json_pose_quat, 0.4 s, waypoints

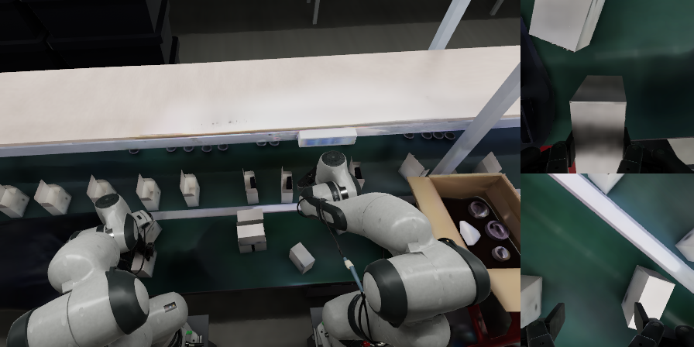R 398 -280 181, 1 -6 -100, 62 -78 5, 77. L 271 427 128, -17 1 -99, -9 -100 0, 49. Camera -136 -19 1272, 55 -2 -83, -6 -100 -2
{"right": {"position": [0.398, -0.280, 0.181], "rotation": [0.029, 0.944, 0.330, -0.006], "gripper": 0.077}, "left": {"position": [0.271, 0.427, 0.128], "rotation": [0.004, -0.996, 0.043, 0.084], "gripper": 0.049}}

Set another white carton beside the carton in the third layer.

{"right": {"position": [0.415, -0.365, 0.148], "rotation": [0.000, 0.983, 0.183, 0.000], "gripper": 0.076}, "left": {"rotation": [0.003, -0.995, 0.045, 0.085], "gripper": 0.048}}
